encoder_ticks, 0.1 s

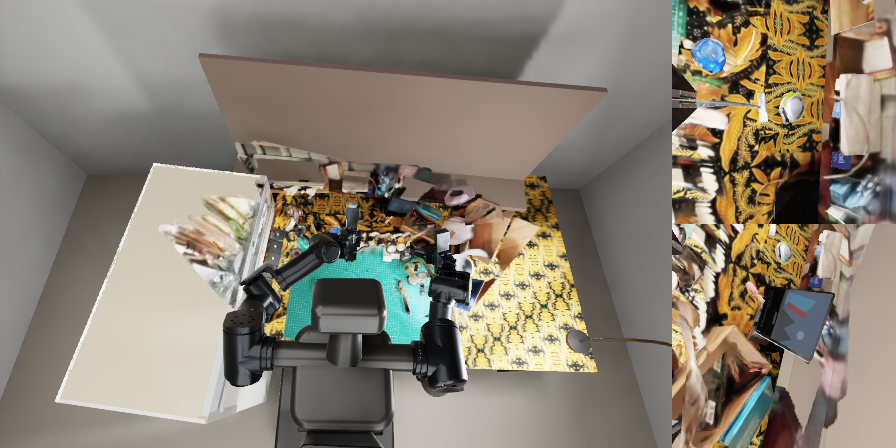R joints 11 -10 -14 -116 7 48 36, 461 -317 157, 78 24 -58, 28 -96 -2, 107. L joints -33 10 -55 -84 79 36 67, 493 -32 131, 60 -4 -80, -5 -100 0, 2. Camera -46 25 1405, 41 0 -91, 3 -100 1
2169,1940,1888,725,2133,2589,2458,107,1674,2163,1426,1092,2949,2456,2807,2

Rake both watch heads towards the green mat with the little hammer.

2169,1940,1888,725,2133,2589,2458,107,1671,2155,1414,1102,2937,2440,2802,0
